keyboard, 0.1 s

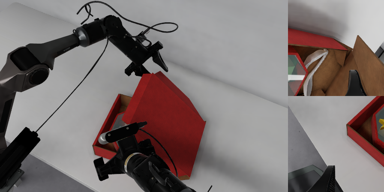R -67 787 407, -37 74 56, 89 10 45, 99. L 46 798 703, 68 70 -19, 73 -65 22, 46. Camera 984, 0 79 61, 100 0 0

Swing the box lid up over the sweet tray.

-
